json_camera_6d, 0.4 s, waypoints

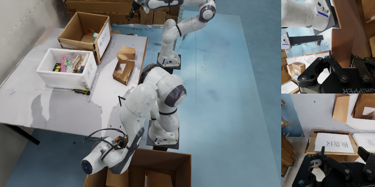R -97 -641 1466, -49 44 75, -13 82 -56, 88. L -107 327 1076, 38 0 92, -36 92 15, 43. Camera 1256, 0 -56 -83
{"right": {"position": [-0.097, -0.641, 1.466], "rotation": [0.864, 0.368, 0.345, -0.125, 0.819, -0.559], "gripper": 0.088}, "left": {"position": [-0.107, 0.327, 1.076], "rotation": [0.850, 0.390, -0.354, -0.360, 0.921, 0.149], "gripper": 0.043}}

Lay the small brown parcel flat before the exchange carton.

{"right": {"position": [-0.097, -0.641, 1.469], "rotation": [0.857, 0.382, 0.346, -0.091, 0.773, -0.627], "gripper": 0.069}, "left": {"position": [-0.139, 0.201, 1.125], "rotation": [0.862, 0.393, -0.320, -0.281, 0.896, 0.343], "gripper": 0.004}}
